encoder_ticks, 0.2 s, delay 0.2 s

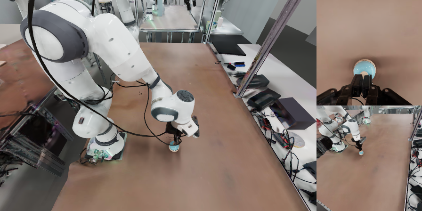R joints 1 -6 0 -158 0 152 5, 388 5 79, 0 0 -100, -7 -100 0, 0. Camera 294 -375 776, -2 69 -72, 100 3 0
2055,1977,2047,247,2051,3781,2107,0

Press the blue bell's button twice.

2056,2008,2048,242,2051,3813,2109,0
